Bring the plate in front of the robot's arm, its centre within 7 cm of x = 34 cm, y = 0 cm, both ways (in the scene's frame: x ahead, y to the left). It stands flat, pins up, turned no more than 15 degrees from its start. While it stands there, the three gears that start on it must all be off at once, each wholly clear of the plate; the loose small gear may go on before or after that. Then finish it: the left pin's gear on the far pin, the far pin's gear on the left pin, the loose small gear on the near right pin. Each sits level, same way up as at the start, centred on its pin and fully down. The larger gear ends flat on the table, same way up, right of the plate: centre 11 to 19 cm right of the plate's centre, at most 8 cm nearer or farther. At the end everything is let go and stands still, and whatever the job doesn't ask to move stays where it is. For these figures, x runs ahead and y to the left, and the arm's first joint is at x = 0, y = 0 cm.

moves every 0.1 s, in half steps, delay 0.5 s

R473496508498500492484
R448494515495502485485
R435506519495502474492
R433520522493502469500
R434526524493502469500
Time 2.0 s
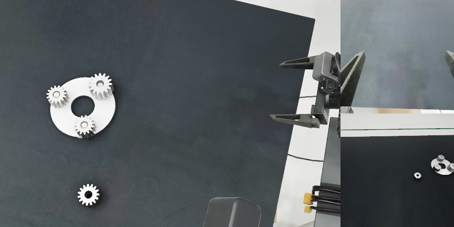C570 R548670324416548526527495596095

R432526518493498471500
R429528506497486470500
R430528510503484468500
R431530508504480470500
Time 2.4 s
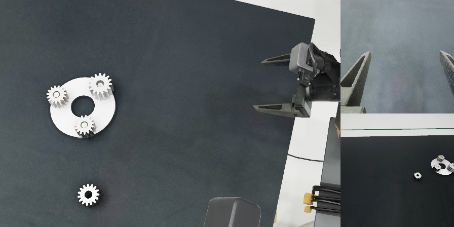C570 R538668327419553524526495596080

R430530504504476470500
R430530504504474470500
R428528503504474472500
R430528502504474472500
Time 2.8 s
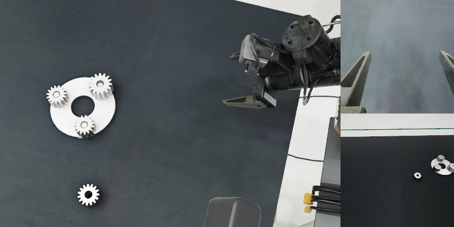C570 R525670330428566521520491597080

R431528499504472472500
R430528498502472472500
R429530498500472473500
R428532496499470475500
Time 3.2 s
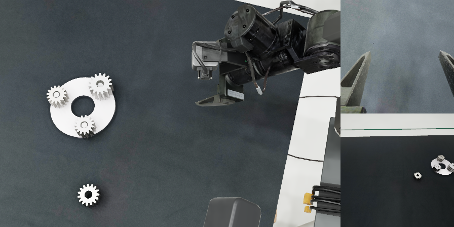C570 R510674331439579512498483599080

R430534496499470475500
R430534496499470475500
R429534494499468475500
R457530496497482484500
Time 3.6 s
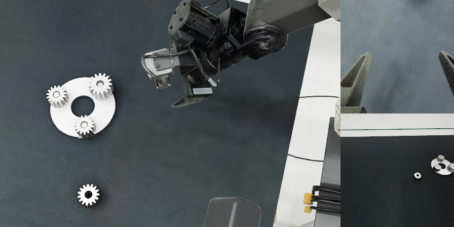C570 R498676331450587505478482596080

R461530495495484485500
R465526494497480482500
R451522496499482488500
R474524495497490490500
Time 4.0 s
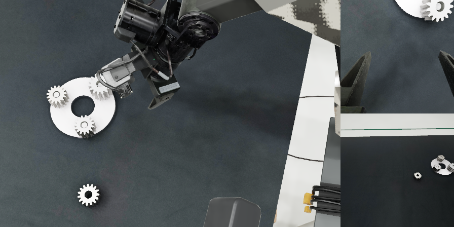C570 R485679330464593496454486588080

R480522495497490490500
R482518497497488490500
R476516497496490495500
R484520496498492492500
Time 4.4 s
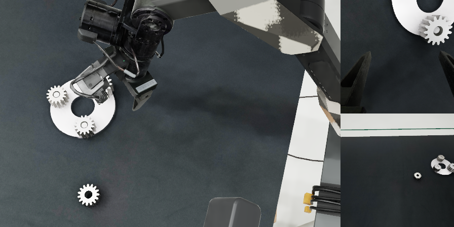C570 R475682329474596491440492580080

R487518498498494492500
R485516498498494494500
R484516496498492494500
R486516496498492492500
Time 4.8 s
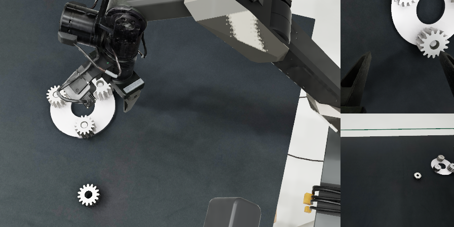C570 R471683328479597488434495575080

R491516497498496494500
R496520499
R501514498
R502506499
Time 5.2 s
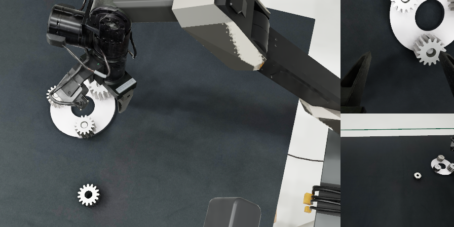C570 R469684328482598487430497572080

hold
hold
hold
R490522488498502501500
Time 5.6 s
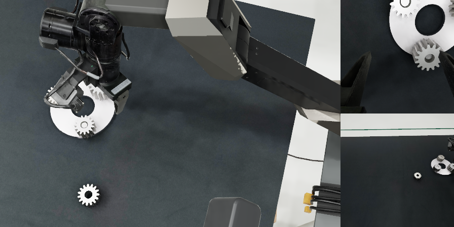C570 R468686328485598486429499571080

R479540479
R483552478
R490554486498500501500
R498544494
R503532495
R494520495
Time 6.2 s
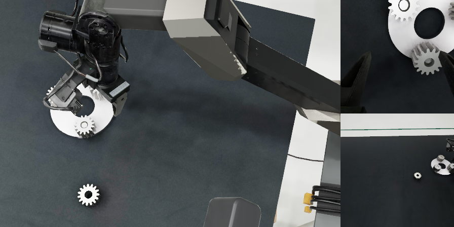C570 R466689326484598485429499571080

R498522494
R497520497
R499518496
R499518496
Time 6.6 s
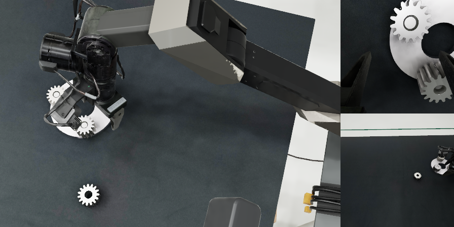C570 R464698324484597484429500570080

R501516498
R500516500
R502514499
R500510500
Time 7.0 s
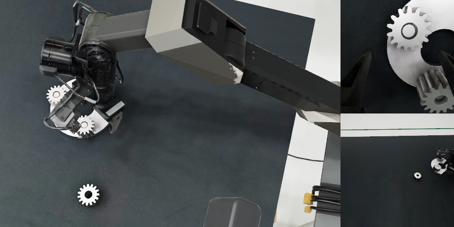C570 R463701323483597484429499571080

R502504499
hold
hold
hold
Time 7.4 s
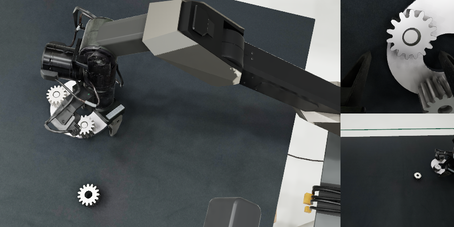C570 R463704323483597484429499570080

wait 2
R500506500500500500475
R500508500500500500475
R501508502502500499460
R501506504502502499460
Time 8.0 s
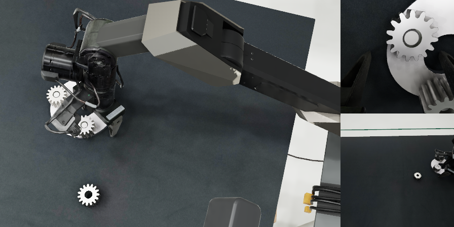C570 R463704323483597484429500571080

R503508503501500498460
R503508503501500498460
R502508501499500498460
R502500501
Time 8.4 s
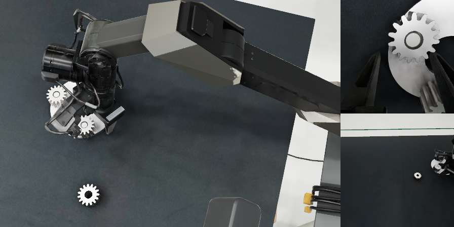C570 R462704322483597484429499571051

R502492499
R505480503
R508468506
R510460505
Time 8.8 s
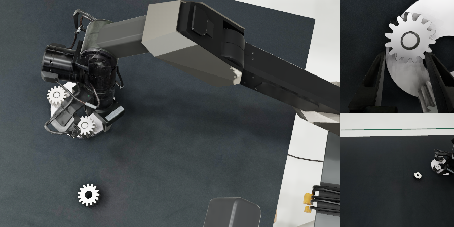C570 R462704322482597484429499571046

R508454506
R524448505
R540444507500502506490
R559442508500502506490
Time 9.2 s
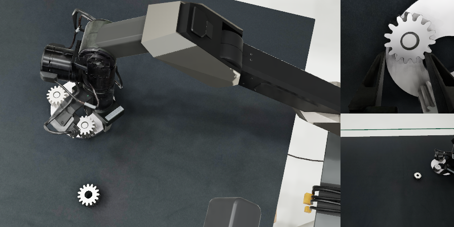C570 R462704323483597484429500571045

R563444509500502508490
R557446510501502512490
R555446509502502514490
R550446508501502516490
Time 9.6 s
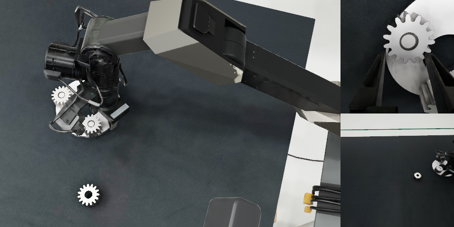C570 R467704323487598484429502570045

R548446509501500516490
R545448510503500516490
R541448511503500518490
R540452509503500518490
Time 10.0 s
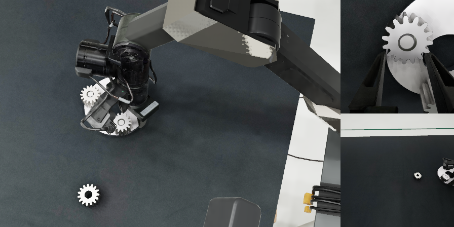C570 R484703324492598483429506570045

R543454510503502518490
R517458508503500518490
R509470508503500518490
R503480510503498518490
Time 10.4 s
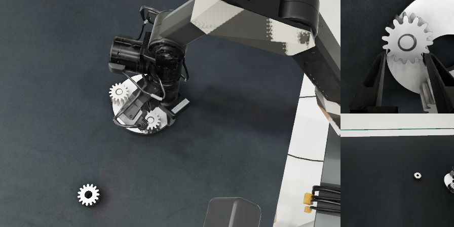C570 R499702324492598483430507571045

R510484507502500514490
R497488505502500514490
R479490506503500516490
R471492508505500515490
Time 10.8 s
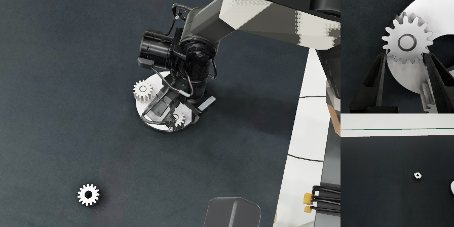C570 R508701325491598483430506571045

R473496506502498514490
R473500506502498514490
R471502508504500513490
R471504508503500512490
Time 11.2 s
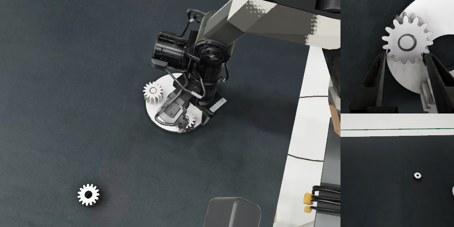C570 R513703325491598482430506571045

R471508508503500512490
R471508508503500512490
R471506508503500510490
R472506510503500510490
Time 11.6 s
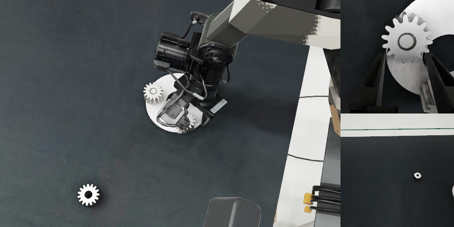C570 R513704325489598483430505571045

R472506510503498510490
R471506508503500510490
R471506508503500510490
R471506508503500510490
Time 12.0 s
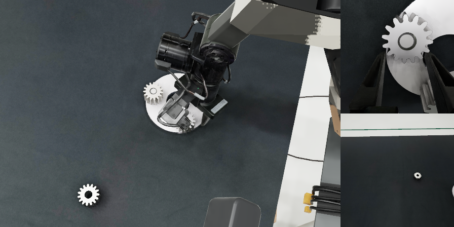C570 R513704325488598483430504571045

R471506508503500510490
R471506508503498510490
R471506508503498510490
R472506510503500510490
R472506510503500510490
R471506508503500510490
R485504505503500510490
R500502500503500510490
R497500503502500508518
R497500503501500504518
R497500503501498502515
R496498501
R496498501
R497498503
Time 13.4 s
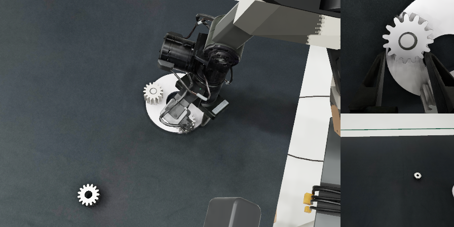C570 R513704325485597483430501571046

R497498503
R497484503
R498472501
R496440501
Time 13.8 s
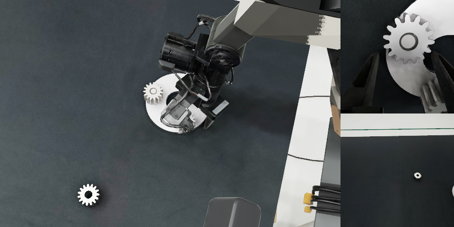C570 R513704325484597483429501571061

R494414502
R491434519507516502508
R493466533512530497508
R499488540510534491500
R501494539507534490500
R501498525505520494500
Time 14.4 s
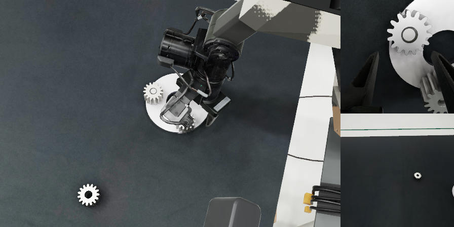C570 R513697325487598483430503571061

R501498518505518494500
R502496522503524491500
R499496523504522493500
R498498515503512495500
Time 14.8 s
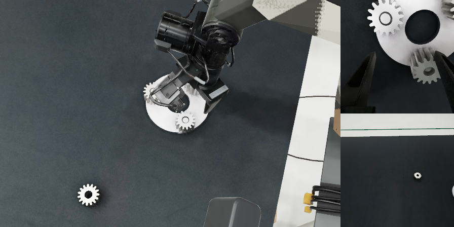C570 R513693331488599492445500583069

R501498510501508496500
R501496512501512496500
R500496515503514495500
R501496516503514495500
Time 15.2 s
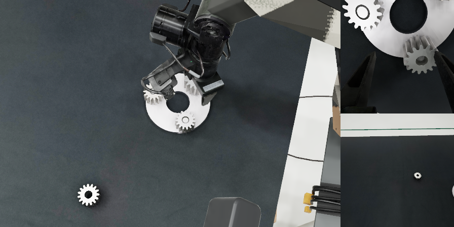C570 R513693336493600497459500591069

R500496515501514496500
R501496510501510496500
R499496504
hold
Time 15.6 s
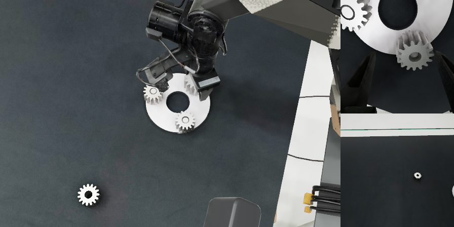C570 R513693339496600499466500594069

R500496500
R500496500
R500496500
R500496500
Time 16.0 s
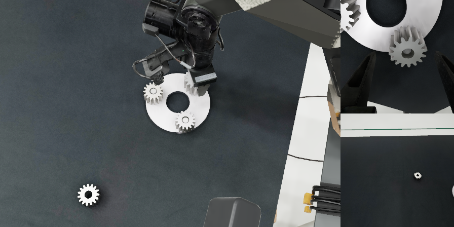C570 R513693341500600500473500596069

R500496500
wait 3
R503522503501496502500
R507548508501494502500
R512546505
R513536500
R506522498
R503514497
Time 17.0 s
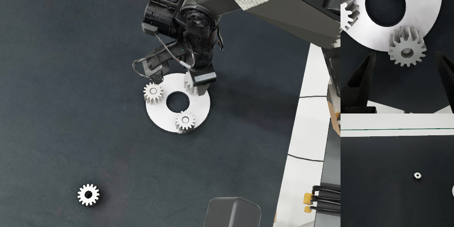C570 R513694342499600501473499596069

R501508498498498499460
R501506498498498499460
R501504498499498498460
R502504499499498498460
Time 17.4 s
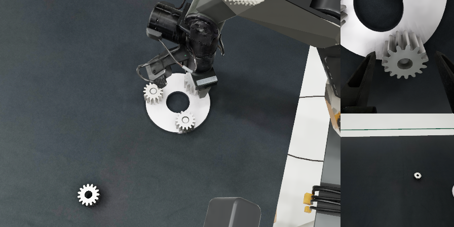C570 R514699343499600501472499596069

R502504499499500498460
R500504500499500498460
R502494499
R502482499
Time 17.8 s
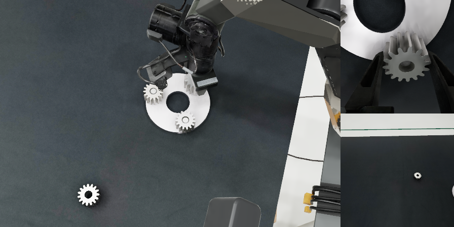C570 R514700343499600500472500596050

R500460500
R498442501
R497446503
R495460504504500507490
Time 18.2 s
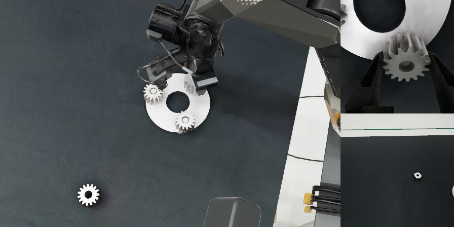C570 R514700343499600500472500596050

R501478531504514505490
R507484558501530504490
R507490575503540503490
R509494574502540501490
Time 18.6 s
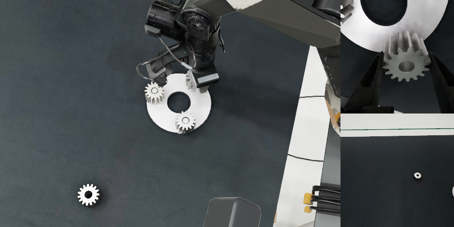C570 R515695342502600498472502596050

R511494572501538502490
R509494572502538501490
R505494546502524501490
R501510533501522502490
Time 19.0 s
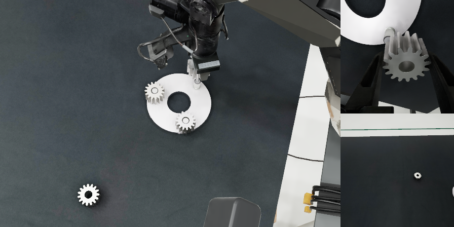C570 R516692349500600499484501599050

R502520529501526502490
R503520532502522501490
R501520516501512502490
R497518505
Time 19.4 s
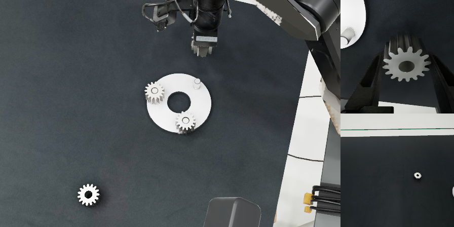C570 R519692364501600500511500599050

R498516501
R498512499
R496508499
R496508499501502502490
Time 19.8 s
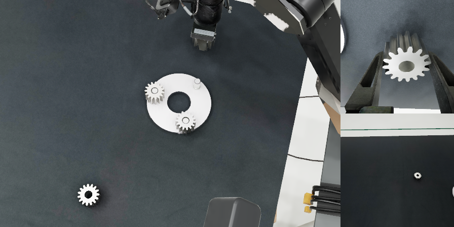C570 R520697368501600499524500597050

R496508501
R496508499
R494502500
R494500500
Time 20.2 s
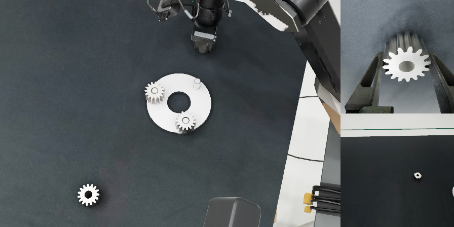C570 R520701368501600499525501597050

R494500500
R494500500
R494500500
R494500500
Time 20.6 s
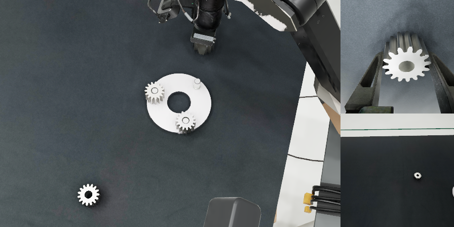C570 R520702369501600499526501596050

R494500502
R496500501
R496500499
R496500499
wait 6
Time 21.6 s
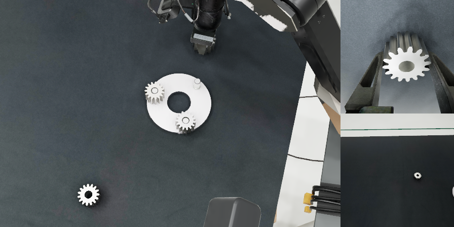C570 R520702369500600500527500596050

R496500501501500502520
R498502501500500500520
R500500500500500500516
R510498499
R508498500
R506498498
R504498499
R502486499
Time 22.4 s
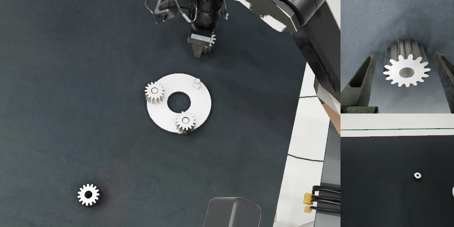C570 R518703369498600500525500597067

R502474501
R497452505
R495434504
R477454484503510503492
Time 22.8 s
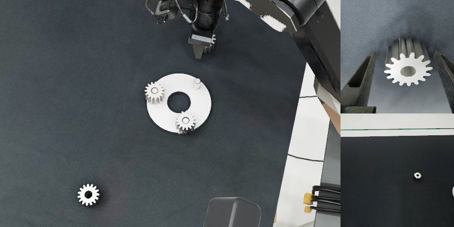C570 R519703368499600500526501597068

R458480464503520503492
R452496450501518502495
R452498450500518500500
R454496449500520500500
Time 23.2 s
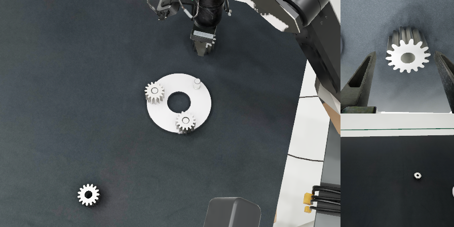C570 R520696368501600498527501596068

R452498450501520502500
R452500450501518502500
R452500450501518502500
R470502469500510500500
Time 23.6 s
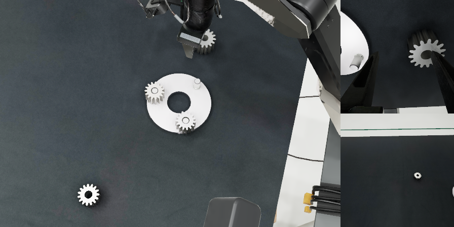C570 R512694360501600500543500590061

R475504472500508500500
R474504470499514498500
R471502467498510501500
R482502482
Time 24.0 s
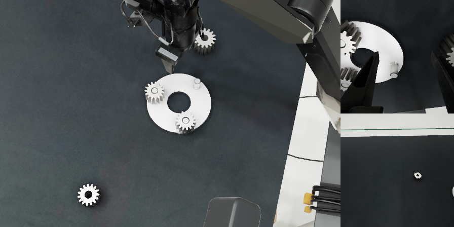C570 R504693351499600500556500583061

R485502486500504500500
R485502486502508499500
R485504484500506500500
R487504485
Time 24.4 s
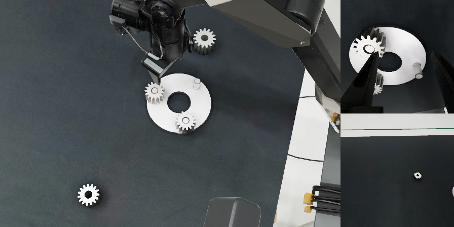C570 R499693345499600500564501577061

R488502489500504500500
R488502489500506500500
R488502489
R491502490501502498500
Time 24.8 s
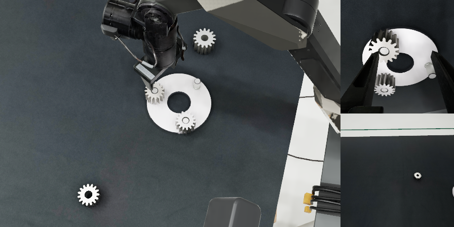C570 R496693342499600500568501573061

R494502495
R497504497
hold
hold
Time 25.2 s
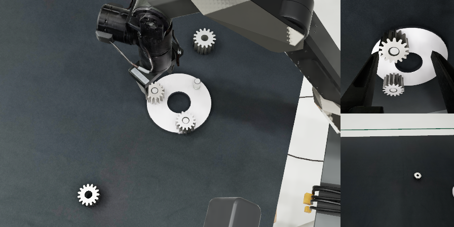C570 R494693340499600500571501571061

hold
hold
R497524490500494500500
R495546483500488500500
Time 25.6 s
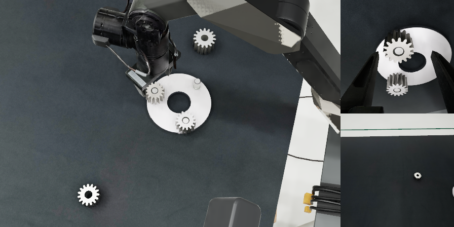C570 R493693339500600500571500570061

R502546485498492499500
R506534492
R503518497
R500508500
R500504500500500500460
R500502500500500500460
R500500500500498500460
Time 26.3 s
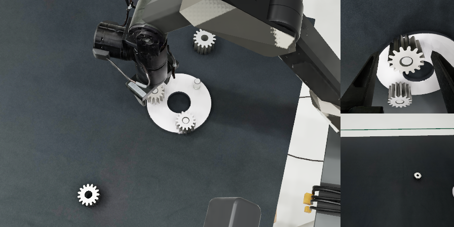C570 R492700337500600500568500573061

R499500498500498500460
R500500500500500500460
R500500500500500500460
R500490500
